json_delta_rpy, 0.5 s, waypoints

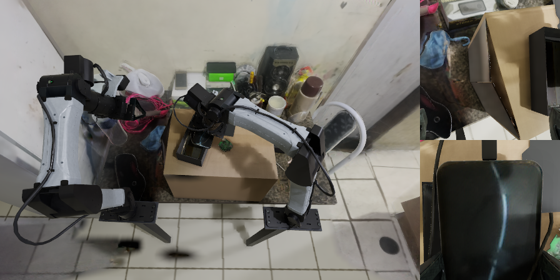R 269 25 385, 36 16 -92, -21 -95 -25, 72. L 250 275 483, 41 -38 -83, -25 -92 29, 97. Camera -174 2 1039, 51 1 -86, 4 -100 1

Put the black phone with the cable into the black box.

{"right": {"position": {"x": -7.6, "y": 29.4, "z": 24.9}, "rotation": {"roll": 5.2, "pitch": -4.2, "yaw": -3.5}, "grip": 0.66}, "left": {"position": {"x": 0.3, "y": -0.1, "z": -0.2}, "rotation": {"roll": 0.0, "pitch": 0.1, "yaw": 0.1}, "grip": 1.00}}
